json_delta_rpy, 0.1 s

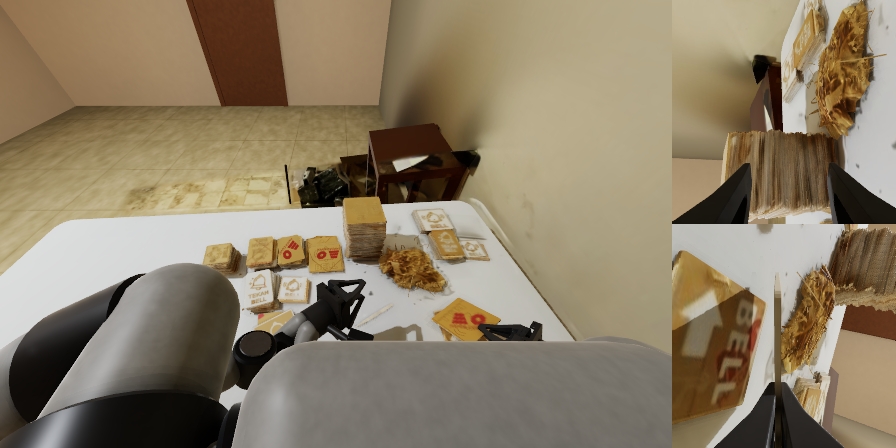R 259 -265 68, 66 57 -48, 36 31 88, 2. L 314 9 136, 62 -75 -21, -31 0 -95, 39. Base. Camera 66 59 603, 69 0 -72, 0 -100 0

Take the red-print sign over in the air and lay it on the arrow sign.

{"right": {"position": {"x": -0.7, "y": -1.5, "z": -2.8}, "rotation": {"roll": 0.1, "pitch": -0.2, "yaw": -0.1}, "grip": 0.00}, "left": {"position": {"x": 0.4, "y": -0.2, "z": 0.4}, "grip": 0.45}}
